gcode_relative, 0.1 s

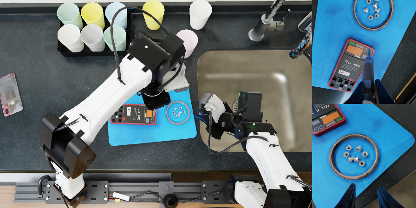R 239 -149 61, 34 65 -68, 85 -52 -8, 25. L 261 -3 160, -14 -6 -99, -93 -33 15, 14. Camera 55 -14 887, 26 1 -96, 0 -100 -1

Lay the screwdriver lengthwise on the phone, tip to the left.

T1 G91 G1 X0.4 Y-12.0 Z5.9 A0.0 B-0.4 C0.0 S25.7
T2 G91 G1 X-0.4 Y5.9 Z-1.5 A2.1 B-0.4 C-1.8 S0.0
